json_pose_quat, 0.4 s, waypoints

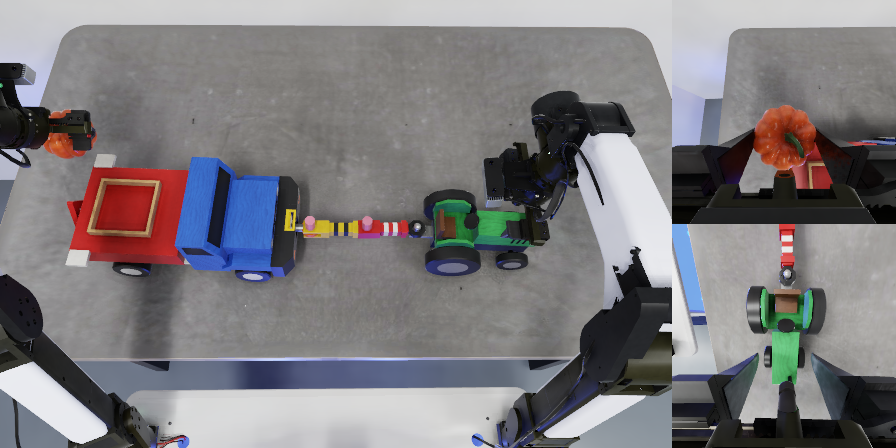R 333 -287 141, 0 14 -99, 100 -5 0, 71. L 469 427 181, 53 -7 -85, -6 -100 4, 78. Camera 9 -5 835, 41 -1 -91, -1 -100 1
{"right": {"position": [0.333, -0.287, 0.141], "rotation": [0.049, -0.724, -0.686, -0.050], "gripper": 0.071}, "left": {"position": [0.469, 0.427, 0.181], "rotation": [0.029, 0.961, -0.023, 0.275], "gripper": 0.078}}

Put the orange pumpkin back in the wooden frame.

{"left": {"position": [0.388, 0.362, 0.193], "rotation": [0.001, 0.963, -0.033, 0.266], "gripper": 0.058}}
